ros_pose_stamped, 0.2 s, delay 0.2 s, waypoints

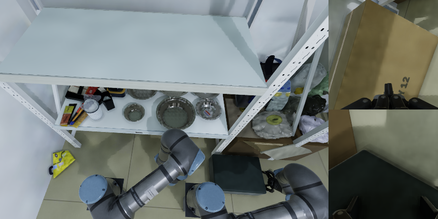R 217 -780 -366, 53 56 -64, -77 0 -64, 87. L 413 -188 -215, 89 -10 -45, -46 -29 -84, 1. Camera -88 -47 1029, 52 2 -85, 6 -100 2
right_pose: {position: {x: 0.2168, y: -0.7798, z: -0.3657}, orientation: {x: -0.705, y: 0.567, z: -0.031, w: 0.426}}
right_gripper: {position: 0.0870}
left_pose: {position: {x: 0.4128, y: -0.1883, z: -0.2147}, orientation: {x: -0.667, y: 0.529, z: -0.446, w: 0.278}}
left_gripper: {position: 0.0006}

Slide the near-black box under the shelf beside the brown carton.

right_pose: {position: {x: 0.2183, y: -0.7434, z: -0.3634}, orientation: {x: -0.704, y: 0.568, z: -0.028, w: 0.424}}
left_pose: {position: {x: 0.3920, y: -0.1749, z: -0.2060}, orientation: {x: -0.687, y: 0.527, z: -0.431, w: 0.252}}
left_gripper: {position: 0.0003}
